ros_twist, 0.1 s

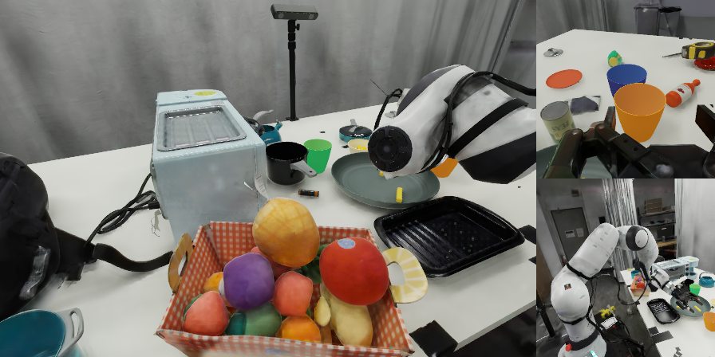R 592 -153 106, 4 -95 -30, -100 -4 0, 88. Camera 413 530 380, 67 -53 -52, -63 -77 -4

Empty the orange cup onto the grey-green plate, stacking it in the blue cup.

twist: {linear: {x: 0.020, y: -0.089, z: -0.059}, angular: {x: 0.00, y: 0.00, z: 0.00}}
gripper: {position: 0.088}
